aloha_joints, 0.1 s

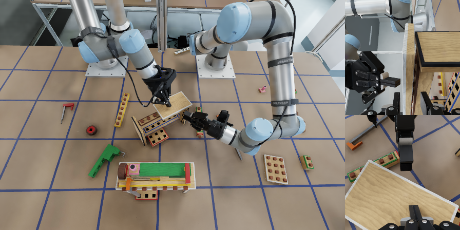R joints 111 -82 114 -144 -73 -36, 467 38 203, 23 41 -88, 88 -48 0, 0. L joints -80 -133 -80 -146 40 270, 507 120 174, -48 -88 0, -1 0 -100, 30. Camera 869 24 809, -50 5 -87, 2 100 4
[-1.391, -2.329, -1.401, -2.541, 0.690, 4.704, 0.35, 1.942, -1.437, 1.982, -2.520, -1.269, -0.631, 0.00]

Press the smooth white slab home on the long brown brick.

[-1.391, -2.329, -1.401, -2.541, 0.690, 4.704, 0.34, 1.975, -1.423, 1.922, -2.424, -1.341, -0.528, 0.00]
